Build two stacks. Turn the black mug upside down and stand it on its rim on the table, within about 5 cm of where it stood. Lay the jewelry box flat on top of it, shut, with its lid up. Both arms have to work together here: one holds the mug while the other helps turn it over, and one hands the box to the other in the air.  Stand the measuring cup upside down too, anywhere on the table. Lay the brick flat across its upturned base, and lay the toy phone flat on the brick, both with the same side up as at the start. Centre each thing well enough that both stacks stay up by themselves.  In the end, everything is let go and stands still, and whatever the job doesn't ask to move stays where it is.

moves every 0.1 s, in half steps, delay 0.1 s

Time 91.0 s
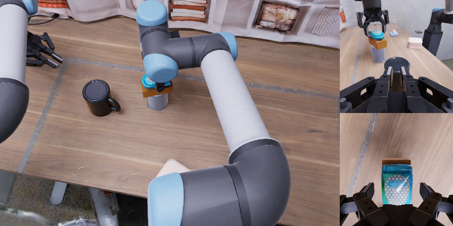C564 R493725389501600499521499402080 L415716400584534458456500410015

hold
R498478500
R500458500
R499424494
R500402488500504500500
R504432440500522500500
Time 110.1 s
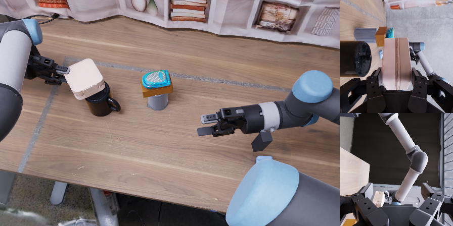C564 R521694335401499485502400494085 L425716388598503479503400499047

L484506511
hold
hold
hold
L521514494
L547528490
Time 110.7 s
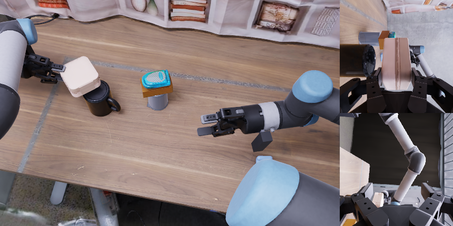C564 R521694335401499485502400494085 L422717390598503481503400499047

L549542490
L533546492
L513538496
L508530497
L502516500
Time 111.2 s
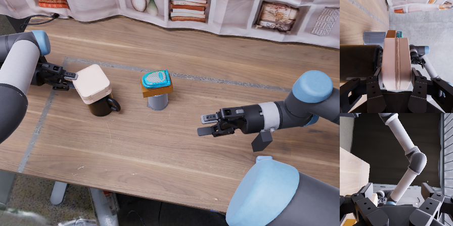C564 R521694335401499485502400494085 L429726388598504482504400499047

L502510500
L502504500500500500514
L502502500500500500512
L502502500500500500537
L502500500500500500534
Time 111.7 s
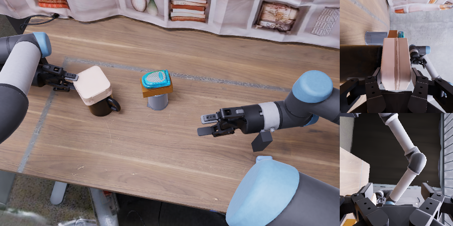C564 R521694335401499485502400494085 L430727388598504482504400499055

L500500500500500500525
L500500500500500500518
L500500500500500500506
hold
hold
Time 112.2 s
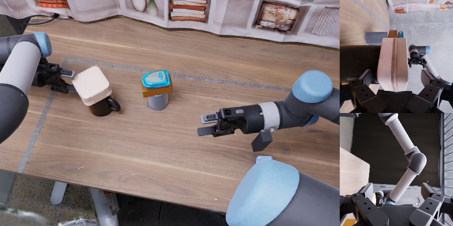C564 R521694335401499485502400494085 L430727388598504482504400499085

L479500506
L457498509
L425478511
L410460507
L419444502
L440444496
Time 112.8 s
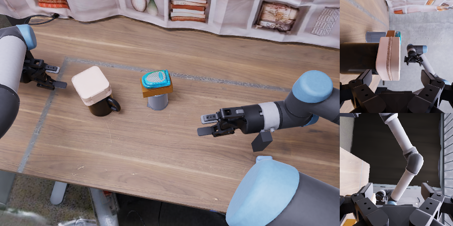C564 R521694335401499485502400494085 L417723390598504482504400499085

L471462495
L486482498
L496494501
L498496500
L498496500
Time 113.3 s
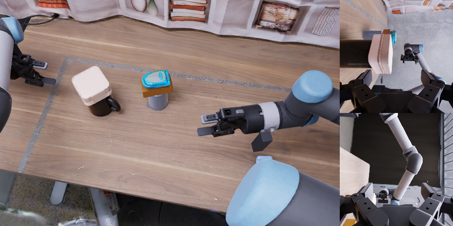C564 R521694335401499485502400494085 L412717389598503482503400500085

L498496500
L498496500
hold
hold
hold
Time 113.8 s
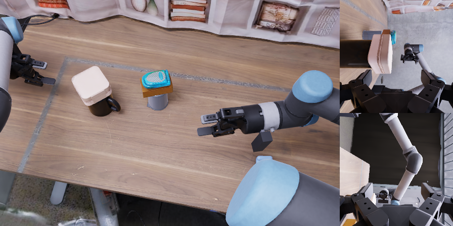C564 R521694335401499485502400494085 L412717389598504482503400499085

hold
hold
hold
hold
hold
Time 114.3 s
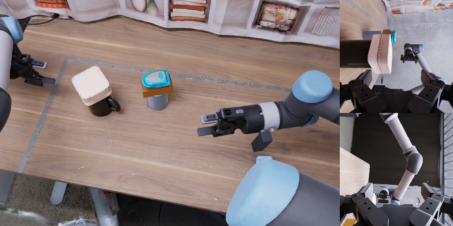C564 R521694335401499485502400494085 L411717389598504482503400499085

done
